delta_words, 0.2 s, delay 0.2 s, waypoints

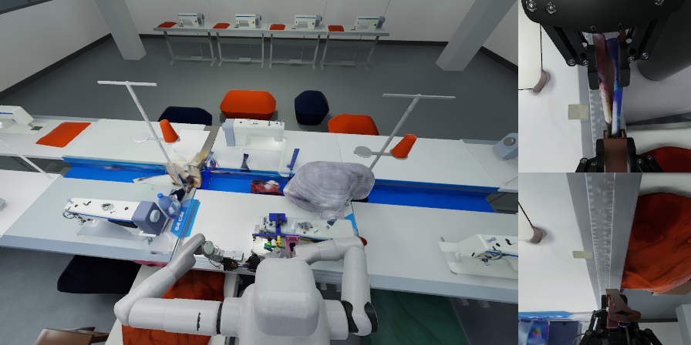R -66 1106 284, -63 77 7, -10 0 -99, 17. L -143 1147 290, 49 87 -7, -14 -1 -99, 23. Camera 1210, 0 77 64, 100 1 0

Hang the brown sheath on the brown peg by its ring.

R left 5 down 3 tipaway 0 close 14 L right 0 tipaway 0 close 11
